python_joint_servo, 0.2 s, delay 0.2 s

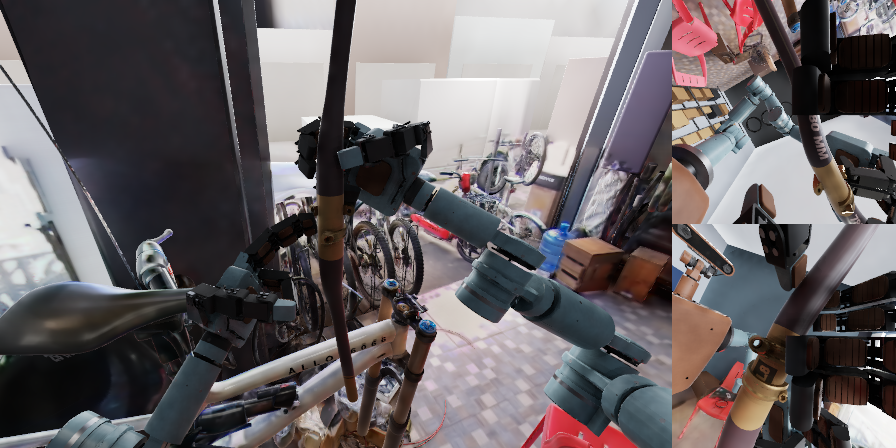R joints 159 -74 35 101 -5 -26 -35, 383 -90 1617, -66 75 0, -75 -66 3, 29, tips -73 -76 106, -77 -117 114, -51 -121 109, -14 -81 61, 5 -92 53. L joints -111 -94 -55 100 13 -2 73, 375 -53 1446, -58 -82 5, 82 -57 11, 142, tips -81 48 120, -116 207 91, -90 219 86, -12 82 60, 8 92 53. Torso joints 371. Base. Head -15 25. Camera 43 -13 1697, 87 -23 -44, -26 -96 -1
right.servo_j([2.770, -1.286, 0.603, 1.770, -0.080, -0.450, -0.617])
right.gripper.move(0.029)
right.move_thumb(-0.073, -0.076, 0.106)
right.move_index(-0.077, -0.117, 0.114)
right.move_middle(-0.051, -0.121, 0.109)
right.move_ring(-0.014, -0.081, 0.061)
right.move_little(0.005, -0.092, 0.053)
left.servo_j([-1.941, -1.640, -0.961, 1.740, 0.229, -0.032, 1.268])
left.gripper.move(0.142)
left.move_thumb(-0.081, 0.048, 0.120)
left.move_index(-0.116, 0.207, 0.091)
left.move_middle(-0.090, 0.219, 0.086)
left.move_ring(-0.012, 0.082, 0.060)
left.move_little(0.008, 0.092, 0.053)
torso.move(0.371)
base.move(0.000, 0.000, 0.000)
head.move(-0.262, 0.440)

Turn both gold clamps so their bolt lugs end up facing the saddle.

right.servo_j([2.735, -1.286, 0.675, 1.795, -0.019, -0.483, -0.731])
right.gripper.move(0.000)
right.move_index(-0.076, -0.117, 0.114)
right.move_ring(-0.014, -0.082, 0.062)
left.servo_j([-1.989, -1.633, -0.920, 1.883, 0.161, -0.326, 1.297])
left.gripper.move(0.145)
left.move_thumb(-0.080, 0.048, 0.120)
left.move_index(-0.116, 0.206, 0.091)
left.move_middle(-0.090, 0.218, 0.087)
base.move(0.000, 0.000, -0.001)
